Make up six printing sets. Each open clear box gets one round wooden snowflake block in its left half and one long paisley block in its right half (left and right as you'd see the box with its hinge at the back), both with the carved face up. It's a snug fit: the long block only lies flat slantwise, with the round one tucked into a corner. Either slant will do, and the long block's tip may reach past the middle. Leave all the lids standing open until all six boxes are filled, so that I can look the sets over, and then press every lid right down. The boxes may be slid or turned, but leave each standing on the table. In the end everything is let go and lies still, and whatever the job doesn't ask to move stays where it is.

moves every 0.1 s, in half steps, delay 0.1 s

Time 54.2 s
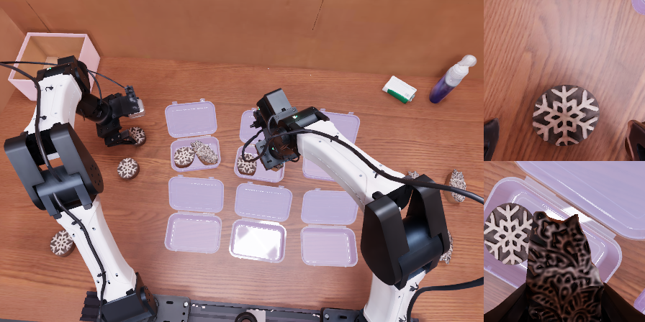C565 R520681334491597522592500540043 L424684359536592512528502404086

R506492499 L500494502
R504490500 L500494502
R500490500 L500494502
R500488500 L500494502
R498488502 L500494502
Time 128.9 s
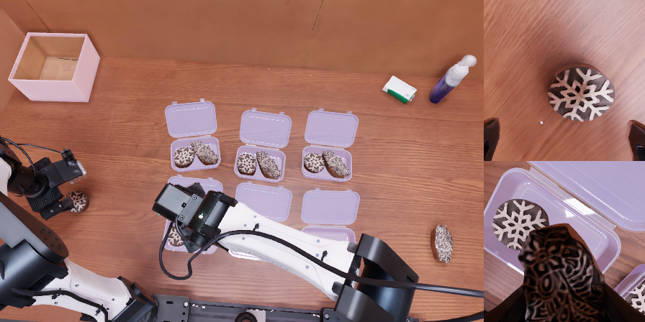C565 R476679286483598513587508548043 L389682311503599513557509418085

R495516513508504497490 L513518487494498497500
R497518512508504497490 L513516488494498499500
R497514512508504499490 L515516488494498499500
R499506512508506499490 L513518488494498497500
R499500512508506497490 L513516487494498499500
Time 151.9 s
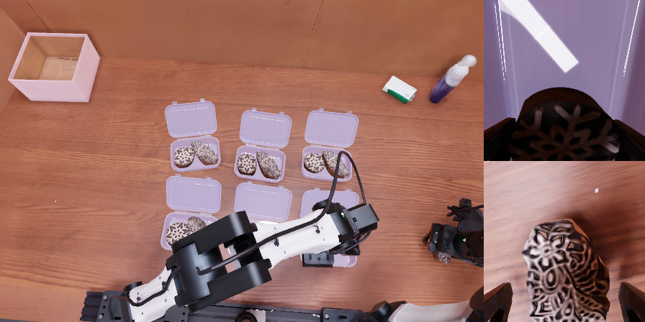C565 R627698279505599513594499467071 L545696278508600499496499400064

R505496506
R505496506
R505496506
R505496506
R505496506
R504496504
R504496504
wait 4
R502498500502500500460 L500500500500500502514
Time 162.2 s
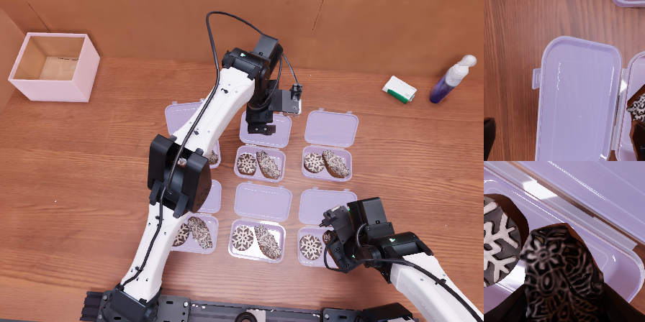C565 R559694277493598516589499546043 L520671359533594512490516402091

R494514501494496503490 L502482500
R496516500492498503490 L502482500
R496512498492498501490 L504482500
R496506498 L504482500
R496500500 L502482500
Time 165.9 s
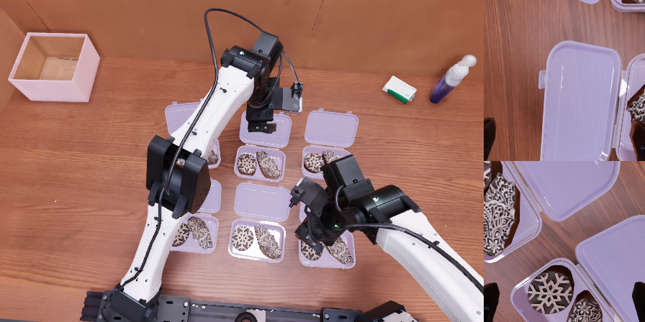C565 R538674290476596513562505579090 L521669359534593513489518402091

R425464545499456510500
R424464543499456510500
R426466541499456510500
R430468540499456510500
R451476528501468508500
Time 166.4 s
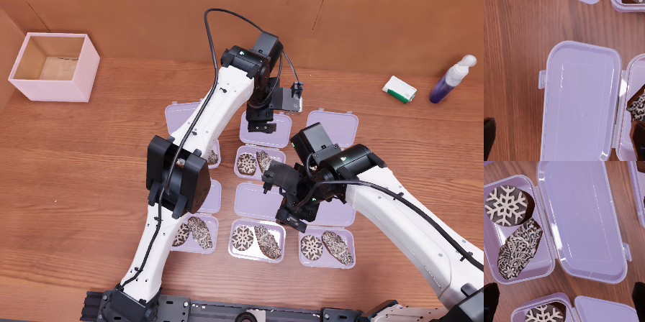C565 R524668298470595502538510592090 L521669359534593513489518402091

R455480525501472508500
R456480523499474508500
R455482527499474508500
R468486518499482506500
R472490515501484506500
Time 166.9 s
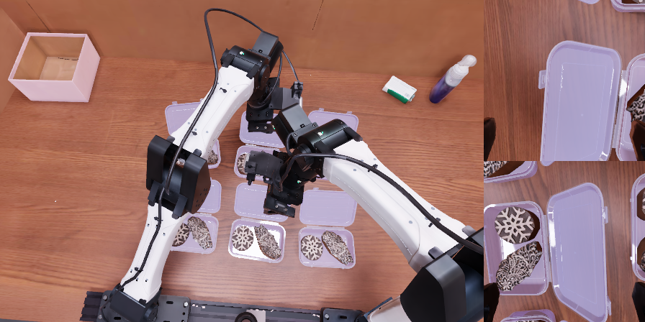C565 R516666303468595495521512597090 L521669359534593513489518402091

R474492515501486506500
R474496515499486506500
R475496513498486504500
R481494508498490504500
R489498507500496502500
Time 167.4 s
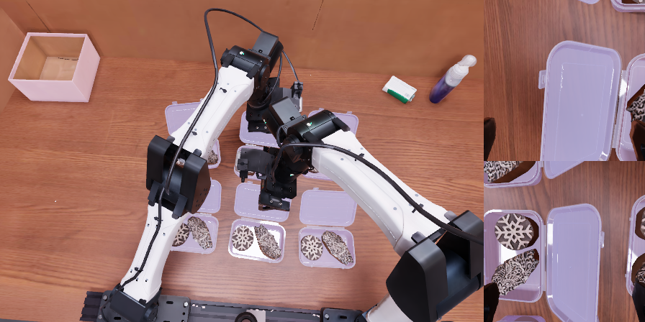C565 R512666305467594492513513598090 L521669359534593513489518402091

R496504504498500500500
R502508502498502498500
R502510502
R504508500
R504508500
R504508500
R502508500
R504508500
R504508500
R502508500
R502508500
R504508500
R504508500
R502508500
R502508500
R504508500
R504508500
R502508500
R504508500
R504508500
R502508500
R502508500
R504508500
R504508500
R502508500
R502508500
R504508500
R504508500
R502528500 L498520502496502500500
R502548500 L494540503494504499500
R506566495496502496500 L494562503490504499500
R507576491493502495500 L492586499486504502500
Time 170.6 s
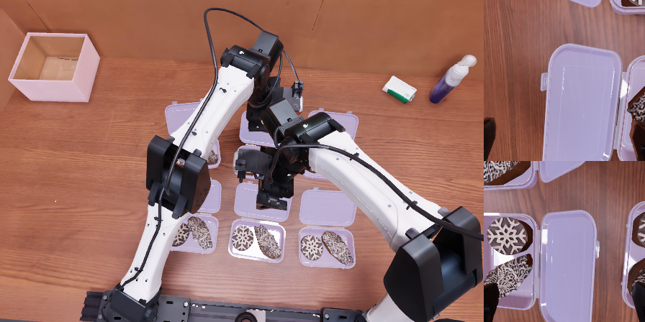C565 R511669306466594493512511599090 L521668359535593514488519402091

R506558483496502496500 L484588480476504505500
R503538473500502498500 L480586464469506508500
R501508460498502498500 L484546447471508507500
R502480447 L494506444480510504500
R502464462 L499490460490508501500
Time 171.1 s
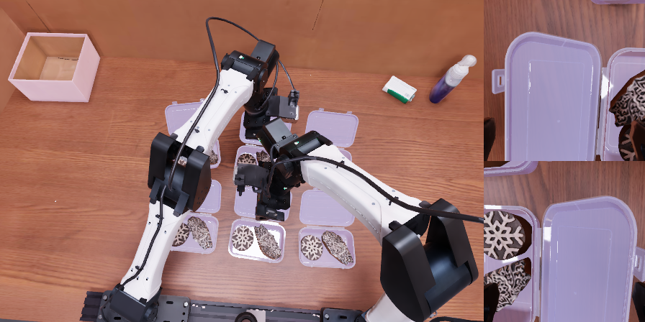C565 R511679302468594491511513599090 L519675355534594502485507401091

R499456458 L497472454490506499500
R500456450 L493456442490506499500
R498460430 L491450424488506499500
R495462422 L492452414486506500500
R493474418 L491466406480508502500
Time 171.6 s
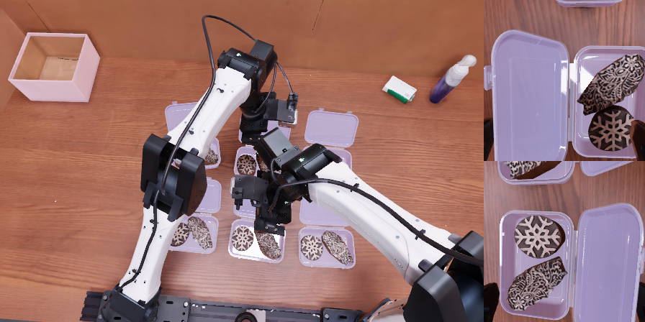C565 R509671292466594493510511599090 L517670346533594495483500401091

R491486421500506500500 L491480402476512503500
R493504420498508498500 L491502406480508500500
R495518422500508500500 L494518410484506500500
R496534428500510498500 L494540414488504501500
R498544432498510498500 L493554418490502501500
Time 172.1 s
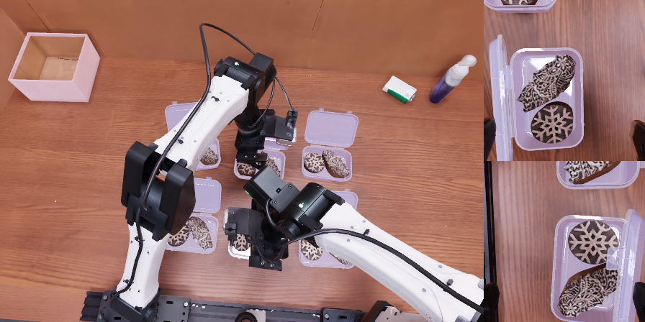C565 R506671275466594492508511599090 L515667330532593484479490403091

R502558447495510494500 L492564428490500503500
R507564459495510492500 L491558441492498503500
R509556473495510491500 L493544455494498501500
R510548481495508492500 L494540462494498501500
R511544487497506492500 L495538470494498501500
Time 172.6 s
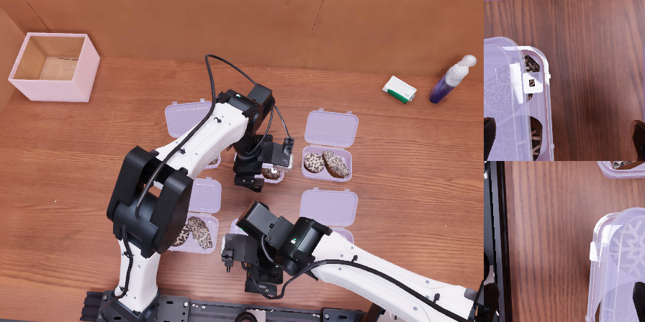C565 R505682265466594491510513599090 L513678320531593481477488403091

R511538491497506494500 L497534472494498503500
R509530493499504494500 L495530476494498505500
R509526495499504494500 L496530478494498505500
R510522497499504494500 L494530481494498505500
R510522497499504494500 L492534481495498507500
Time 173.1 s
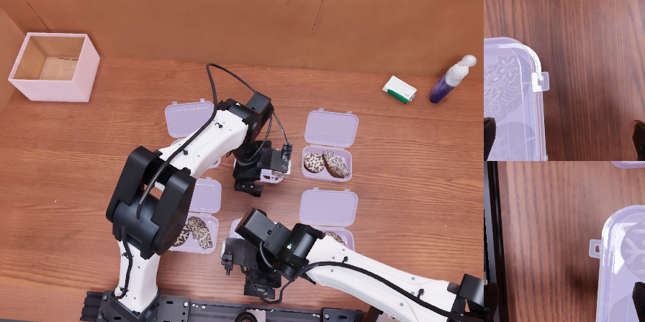C565 R505687264467594491511513599090 L513682319531593481478487403091

R510520497 L490536481495498507500
R510520497 L490538481495498509500
R510520497 L488538479493498509500
R510516497 L488534481493500509500
R510514497 L488534481493500509500
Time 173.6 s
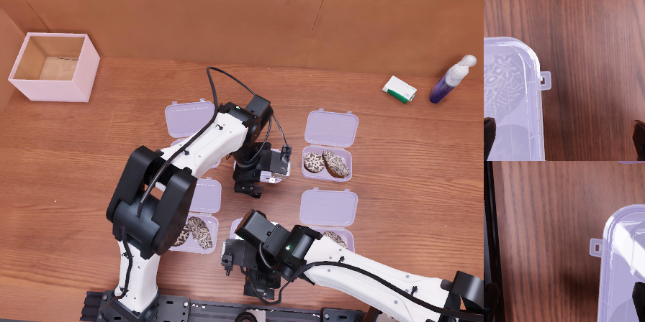C565 R505689264467594491511513599090 L513684319532593481478488403091

R510514497 L488532483493500509500
R510514497 L488532481493498509500
R510514497 L490532483493498509500
R510514497 L488532481493498509500
R510514497 L488532483493500509500
R512514497 L490532483493500509500
R512514497 L490532483493500509500
R512514497 L490532483493498509500
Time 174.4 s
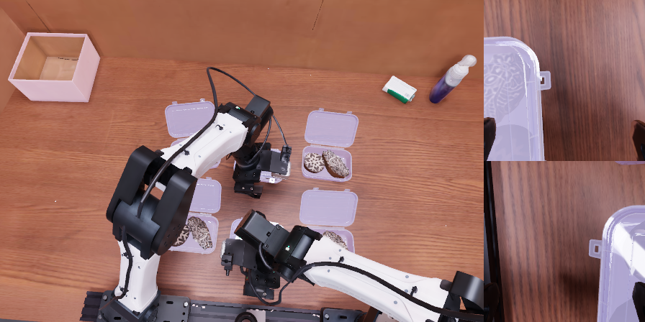C565 R504689264467594492512513598090 L513684319531593481478488403091

R512514497 L490532483493498509500
R512514497 L488532483493500509500
R512514497 L488532483493500509500
R512514497 L490532483493500509500
R512512497 L490532483493498509500
R512514497 L490532483493498509500
R512514497 L490532483493500509500
R512514497 L488532483493500509500
R512512497 L490532483493500509500
R512514497 L490532483493498509500
R512514497 L490532483493498509500
R512514497 L488532483493500509500
R512514497 L488532483493500509500
R512514497 L490532483493500509500
R512514497 L490532483493498509500
R512514497 L490538483493500509500
R512512497 L488544483493500509500
R512514497 L488544481493500509500
R512514497 L488544479493500509500
R512512497 L488542479491498511500
R512512497 L488538479491498511500
R512514497 L488538479491500509500
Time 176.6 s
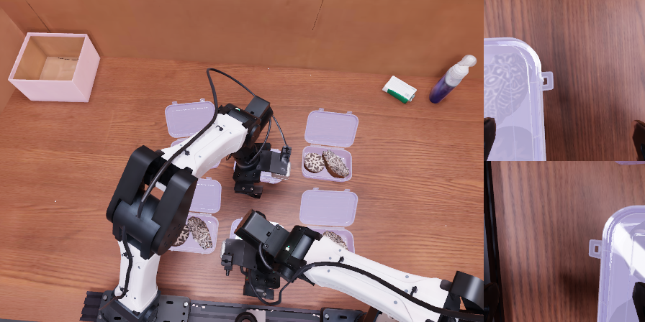C565 R504689264467594492512513598090 L513685319532593482478489403091

R512512497 L488538479491500509500
R512512497 L488538479491500509500
R512514497 L488538479491500509500
R512514497 L488538479491500509500
R512514497 L488538479491500509500
R512512497 L488538479491500509500
R512514497 L488538479491500509500
R512514497 L490532483493500509500
R512514497 L493520489497498506500
R512514497 L493520491497500506500
R512484497502502502500 L493492489500498504500
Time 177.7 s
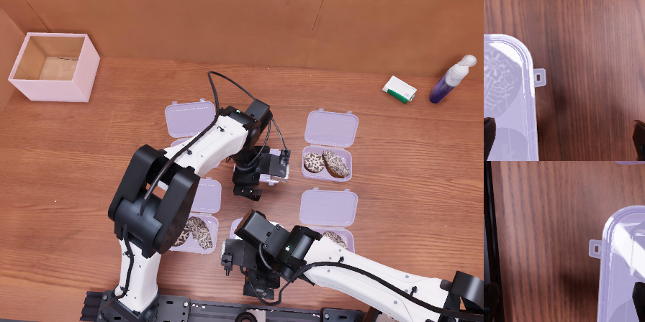C565 R504689264467594492512513598090 L513687318530593480478487403091

R511456495507504509500 L492464487504498502500
R514426515510502513500 L486436504508496499500
R504400540510500517500 L485408526513496494500
R509418561509500511500 L478398551519492492500
R509432578509498511500 L474398569523490489500
R521448578509496509500 L458424573519490492500
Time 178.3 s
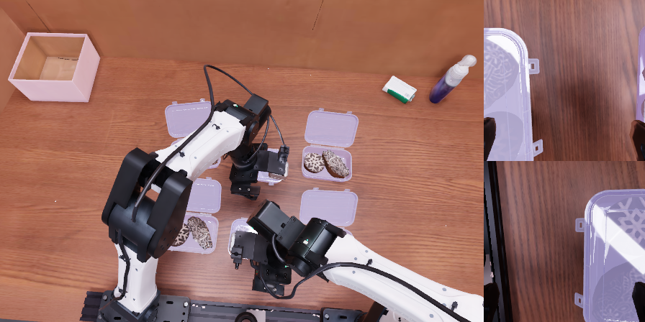C565 R510680267466594494515511598090 L510680318529594480481486403091

R525456582511494507500 L454448570516490496500
R527462581511492507500 L451454568516490496500
R528462583513492509500 L451456568516492496500
R530464583513492509500 L450460570514492498500
R530464583513490507500 L448462570514492498500
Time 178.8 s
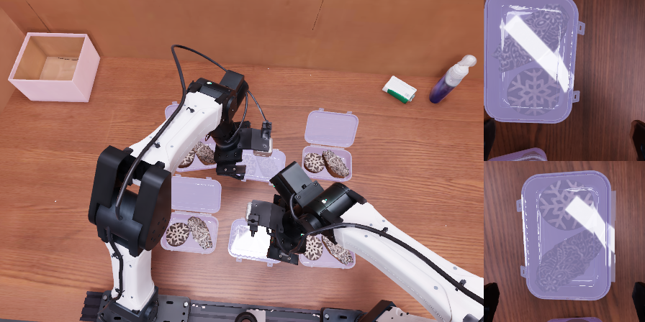C565 R518676283467594498518508598090 L501673329532594488489491401091

R532464583511490507500 L448470570514492498500
R532464583513492507500 L445474567512490499500
R532464585513492507500 L445472567512490501500
R534466583513492507500 L445470567512490501500
R536466585513494507500 L445470567512492501500
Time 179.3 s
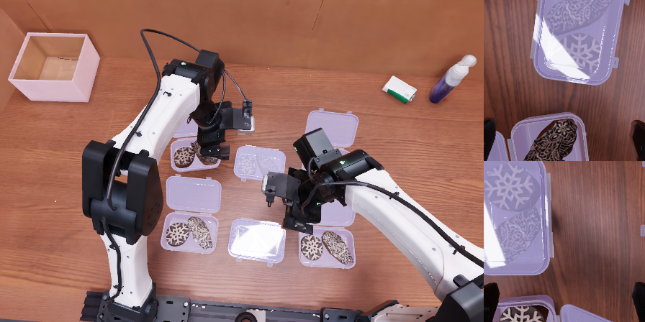C565 R527673298468595502518504598090 L491669341533594496497496400091

R536466585513494505500 L443470567512490501500
R538466584513494505500 L443472565512490501500
R540468584514494502500 L443472565512490501500
R544468584514494500500 L443472565512490501500
R546468583514496500500 L441474565512490501500
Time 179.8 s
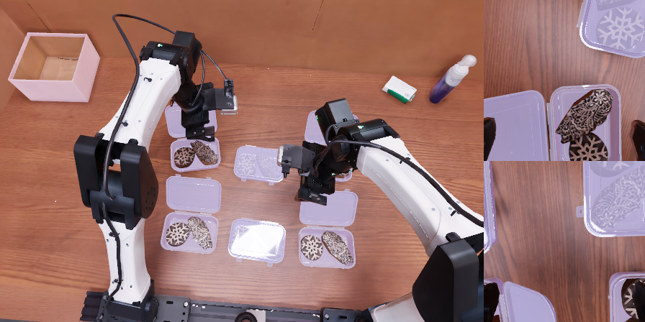C565 R536671314469595506518500598090 L481666352532595502505501400091

R531472561512496501500 L457480545510494501500
R533474561510496499500 L457482545510494503500
R538472566510496499500 L453482550510494503500
R545472581512498499500 L445490565514490502500
R554472584514498498500 L437502569514488502500
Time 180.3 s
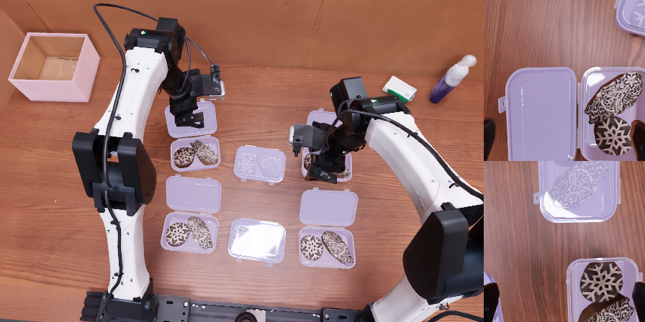C565 R543669326469595508518497598090 L473664361531595508511505401091

R552472583514498498500 L455530543506494499500
R552472583512498499500 L474554521498498496500
R551472581512498497500 L487552506493502495500
R554474583512498497500 L492550499487504495500
R553478581514498496500 L491546495487506493500
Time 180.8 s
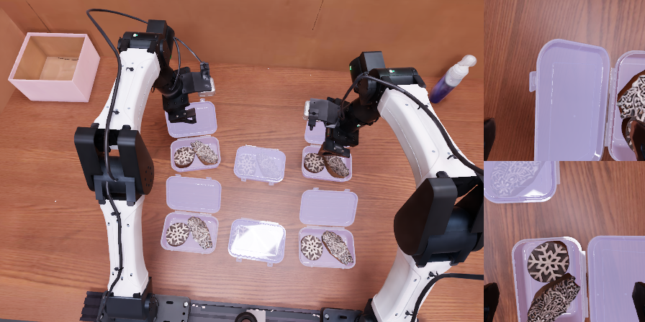C565 R552667341471595512519493598090 L468672368531595509514505401091

R553480581514498496500 L491540495489506493500
R553494577512498497500 L500500478493506493500
R553506575512498497500 L510468461495508492500
R536534550506498501500 L511450451495504494500
R521556526498496504500 L509424459503500494500
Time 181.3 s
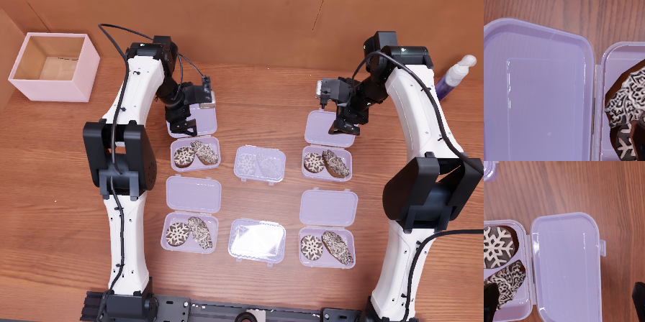C565 R561669356472595516519489597090 L468682362532595496512492401091

R509540511499496506500 L508416479511500495500
R505536506495494507500 L511418469509502493500
R504534502493494507500 L513426454503506494500
R504524485489494507500 L515432438497506494500
R503504470489494507500 L517434434497508494500
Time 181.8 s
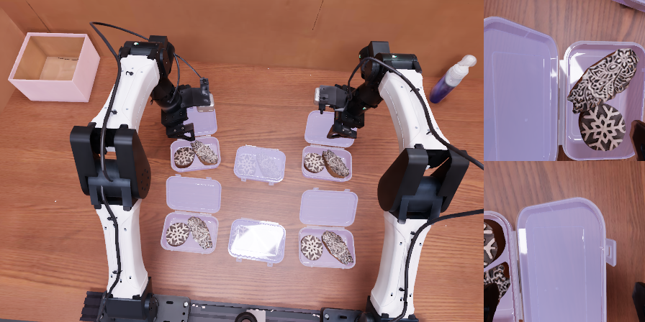C565 R562679357471595511517494598090 L468674355532594494511490401091

R494470466497494506500 L516444432501508492500
R485454459501492506500 L517454434503508492500
R484426449503494506500 L517468434505504493500
R490404443505494508500 L519480437505500493500
R486408433501494508500 L519494437505500493500
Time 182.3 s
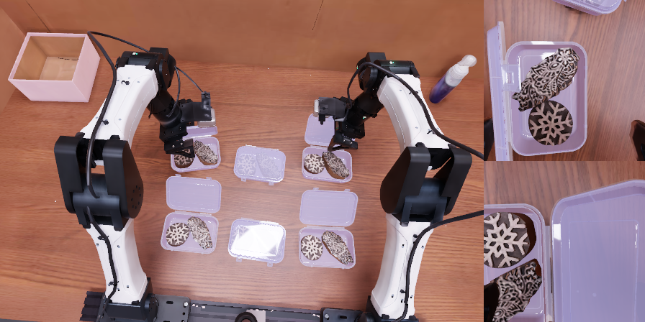C565 R562680348470595501515503599090 L470671340533594488508484402091

R486424425497494508500 L517504440505498493500
R485446419495494507500 L514516448506498495500
R483458417493492507500 L515522452506498495500
R481476422497492506500 L512522464506498495500
R482490428501492508500 L509518473504498496500
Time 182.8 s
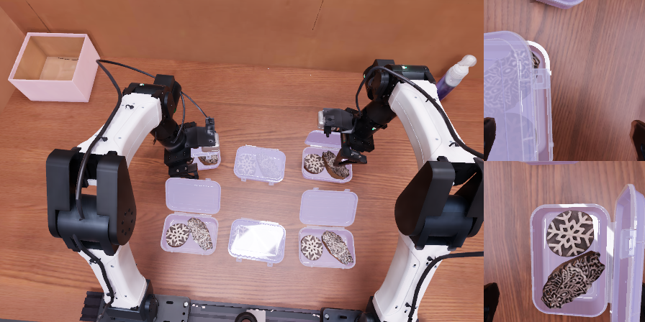C565 R560673332469595493512511599090 L472679329533594488507485401091

R482510434505496508500 L508522481500498496500
R483520440505500506500 L508528485498498496500
R484528447503502506500 L505528489498498498500
R485528459503502506500 L501528490498498500500
R487514475503502506500 L499522492
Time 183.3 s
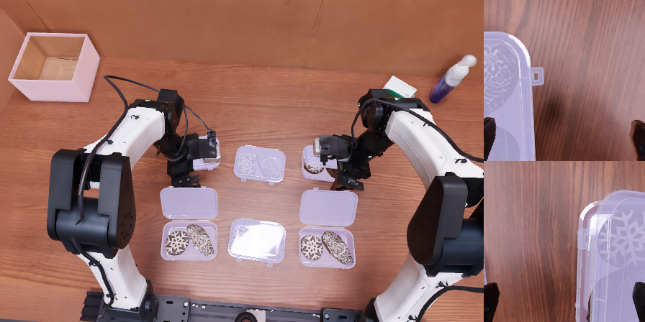C565 R558681319468594491510513599090 L472686326533594489508485401091

R490510481 L499516492
R489508489501500506500 L499514492
R491508491 L499514492
R489508493499500506500 L499514492
R491506493 L499514492
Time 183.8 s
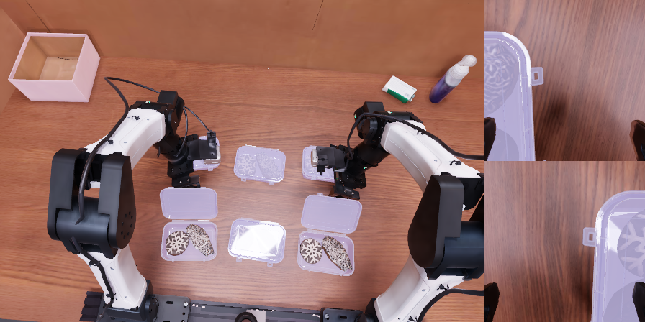C565 R558687316468594491511513599090 L472687326533594489508485401091

R491506495498500504500 L499514492
R493510495 L499514492
R495514494498500502500 L499514492
R497518494 L499514492
R499518492496500500500 L499514492
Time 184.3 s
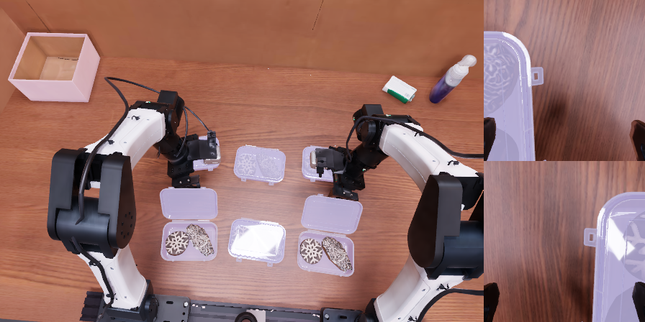C565 R558689316468594491511513599090 L472687326533594489508486401091

R499516492 L499514492
R499516492 L499514492
R499516492 L499514492
R499516492 L499514492
R499516492 L499514492
R499516492 L499514492
R499516492 L499514492
R499516492 L499514492
R500478502502500500500 L500476502502498500500
R501440510506500499500 L499438510506498499500
R502412514508500499500 L500410514508498499500
R502390522512500501500 L501388524514500498500
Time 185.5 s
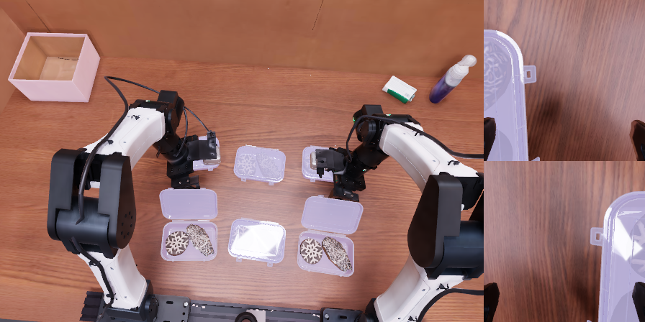C565 R558687315468594488511516598090 L472685325533593486508482402091

R503378528518500500500 L499376528520500498500
R501376524518502500500 L499374526520502498500
R497382508516502500500 L493380511518502498500
R493388493514502502500 L490388497518504498500
R486412467513502505500 L486412469516508498500
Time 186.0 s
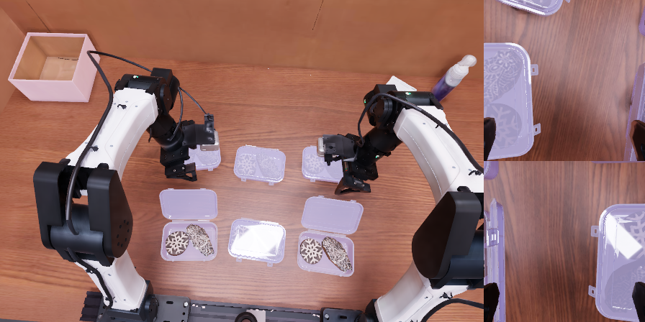C565 R558669314468594488511516598090 L472667325533593485508482402091

R482434448511502505500 L484434449514512498500
R482454448505502506500 L486456451510512499500
R481478438503502506500 L483480442508514499500
R482492434505504506500 L483494438510516499500
R483514438507504505500 L484516443510514499500
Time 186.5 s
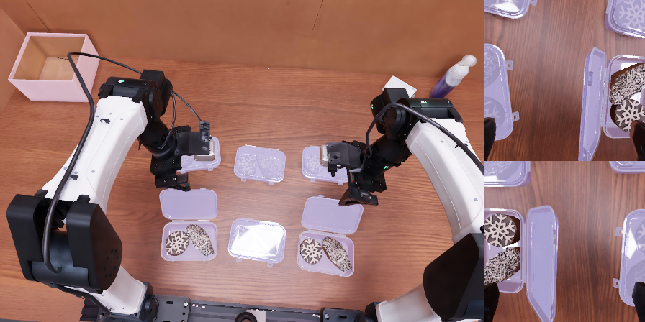C565 R556662304468594490511514598090 L470660314532593484501483401091

R485530453507504505500 L485532459512512499500
R486552469499502506500 L487556475504508500500
R490566481493502507500 L490566485498504500500
R491540491495502507500 L491540495
R491540493495502507500 L492542497
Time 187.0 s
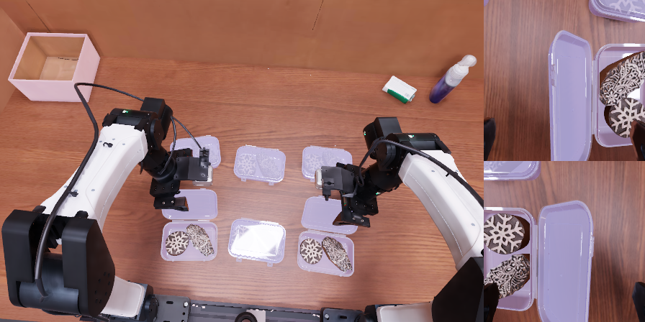C565 R555673297468594492512513599090 L469671307532593484496485401091

R492544497 L492548499
R490526479501502506500 L498530478502500500500
R487502459503502506500 L501502458504500498500
R484468451505502506500 L505468451
R485442453507502505500 L507442455508498495500
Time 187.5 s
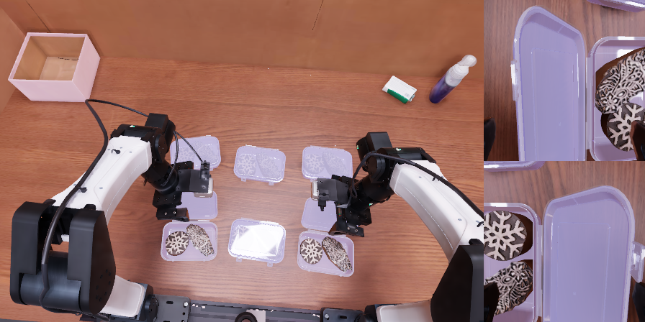C565 R554680293468594490512514598090 L468678303532593482495483402091

R484440449505502506493 L509438451506498495493
R484448443503502506493 L508446443504498496493
R480464434501502506469 L509462435504498496469
R480478428501502506472 L508476429504498496472
R480498426501502506476 L508498425504498496476
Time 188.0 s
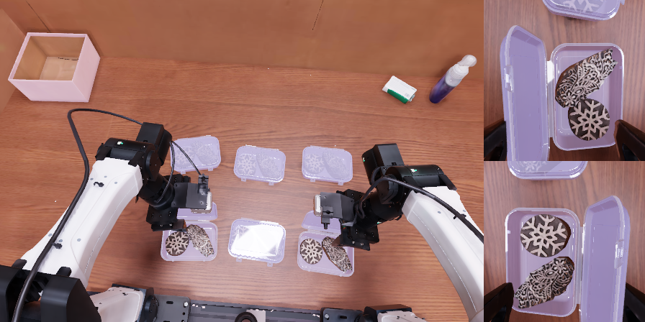C565 R552672282468594493512512599063 L469669292532594485495486401063

R480510428503502506488 L508512427505496493488
R480526430503502506494 L508528431503496494495
R480536434503504506500 L507538435503496494500
R484546445501504506500 L508546445502496496500
R485546457499504506500 L507544457
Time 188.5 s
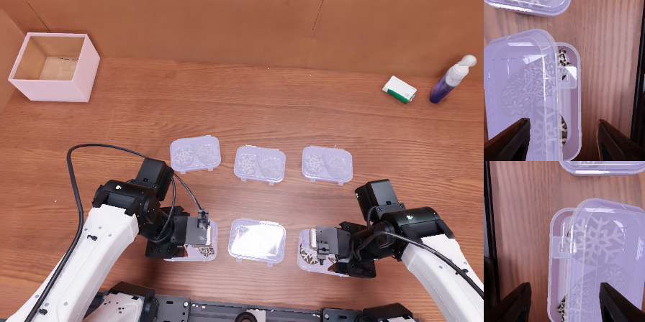C565 R549678267468595493510511599045 L469676276532594485494486401045

R489534471499504506500 L507534473500496496500
R490528479497504506500 L506528481498496496500
R490524485497504506500 L505524487
R490522485494502505500 L505522487496498496500
R490516487494502505500 L505518489
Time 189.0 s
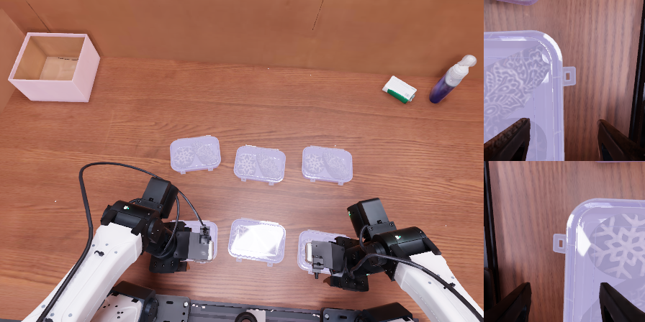C565 R549686262468594493512511599045 L469684271532594485495485401045

R493512493 L505514493
R495512494498502502500 L504514496
R498512496 L504514496500498498500
R498514496 L502514496
R500514496498500500500 L500514498500498500500
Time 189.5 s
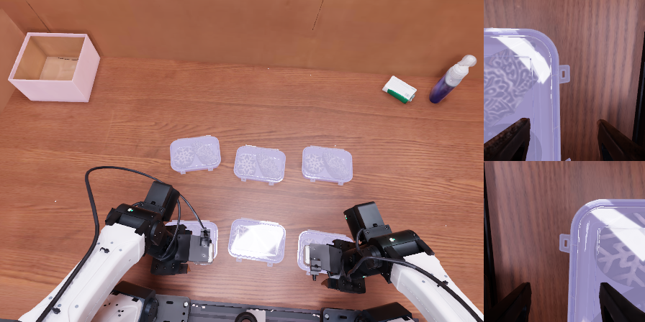C565 R548689261468594492512512599045 L469688270531594483495484401045

R502512496 L500512498
R501512494 L500510496
R501512494 L497510494
R501512494 L497510494
R501512494 L497510494
R501512494 L497510494
R501512494 L497510494
R501512494 L497510494
R498484502502502502500 L498478500504500502500
R497454508506502501500 L501448508508500499500
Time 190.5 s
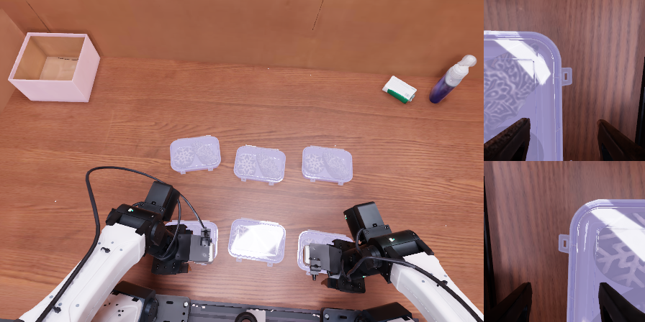C565 R548690261468594492512512599044 L469688271532593484495485401045

R501430512508500503500 L498420516512500499540
R503410524514500502500 L498402536520500496540
R510412537514500502540 L487410544518498496524
R519418540512500501540 L477420549514498498506
R530428549514500500525 L467434560516500500500
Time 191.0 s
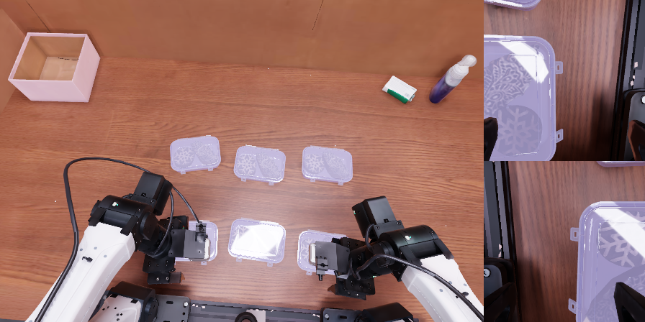C565 R550678260468594491513514598075 L467674271532593484497484401089

R539436556516498500507 L458444569518502500500
R547450561516496500500 L450454574520504500500
R553456562518494498500 L446460575520506500500
R555462562518494498500 L444464577520506502500
R555464558518494498500 L446466573520506502500
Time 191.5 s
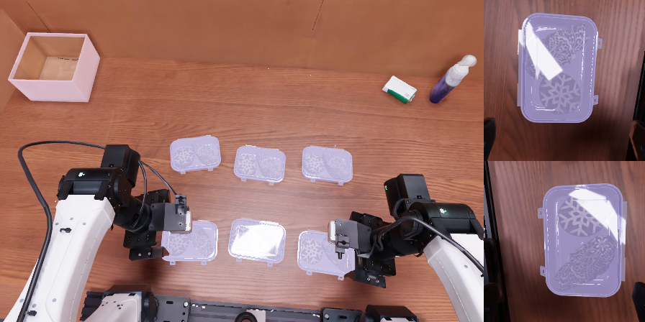C565 R558670270468595496517510598090 L459666284532594491501490400090

R539470544516492498500 L460472555518506502500
R537470540516492498500 L469474544516506502500
R535470538514494498500 L474476539516504500500
R537470540514496496500 L474476541516502500500
R528474531512496497500 L480478533514502500500
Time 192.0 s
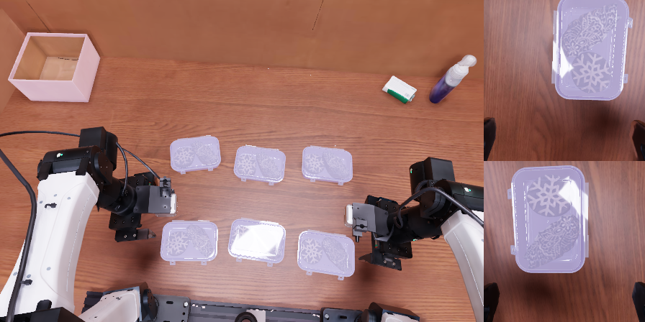C565 R566667278469595501517504599090 L452664292532595496500495400090

R525476527512498497500 L490484519510502501500
R523476526510498499500 L495488511506502501500
R523476526510500499500 L497492506
R521476524510498499500 L498494504502500502500
R516478520510498499500 L498494502
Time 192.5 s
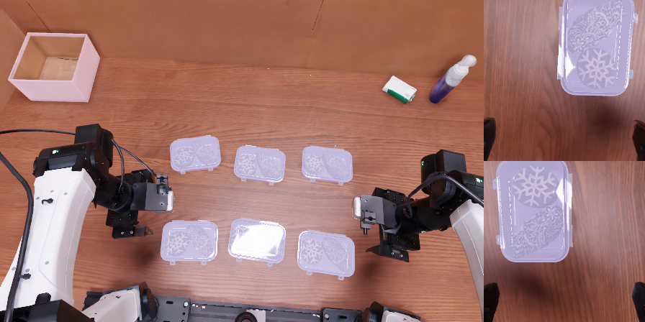C565 R570666282469595503516502599090 L451664293532595497500496400090

R508484513506500499500 L496494504
R503490508 L496494504
R501492506 L498494504
R503492506 L498494504
R502492504 L498494504
R502492504 L498494504
R502492502 L498494504
R502492502 L498494504
R502492504 L498494504
R502492504 L498494504
R502492502 L498494504
R502492502 L498494504
R502492504 L498494504
R502492502 L498494504
R502492502 L498494502
R502492502
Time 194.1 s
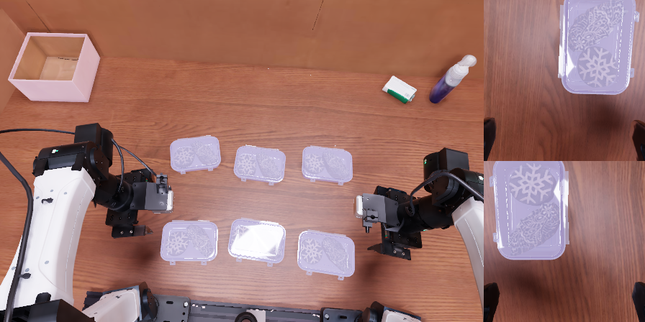C565 R570666282469595504516502599090 L451663294532595497500497400090

R502492502
R502492502
R502492504
R502492502
R500494502
R500494502
